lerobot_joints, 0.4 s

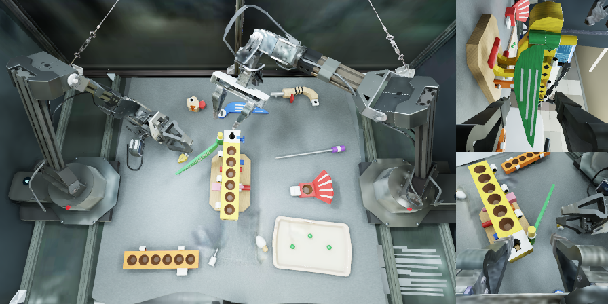R joints -36 35 -29 45 88 82, 157 41 185, -60 36 -72, 49 87 2, 48. L joints 60 28 46 -85 90 -109, 118 148 98, -59 -81 -1, 4 -4 100, 47. Camera -146 29 828, 32 1 -95, 1 -100 0
{"right_j1.pos": -35.6, "right_j2.pos": 34.8, "right_j3.pos": -29.3, "right_j4.pos": 45.0, "right_j5.pos": 88.4, "right_j6.pos": 82.0, "right_grip.pos": 79, "left_j1.pos": 59.9, "left_j2.pos": 28.4, "left_j3.pos": 45.9, "left_j4.pos": -84.6, "left_j5.pos": 89.6, "left_j6.pos": -109.4, "left_grip.pos": 78}

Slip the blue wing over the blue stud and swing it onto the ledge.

{"right_j1.pos": -36.1, "right_j2.pos": 37.4, "right_j3.pos": -38.4, "right_j4.pos": 42.5, "right_j5.pos": 93.4, "right_j6.pos": 74.1, "right_grip.pos": 84, "left_j1.pos": 62.1, "left_j2.pos": 23.2, "left_j3.pos": 43.0, "left_j4.pos": -77.1, "left_j5.pos": 91.5, "left_j6.pos": -104.7, "left_grip.pos": 80}
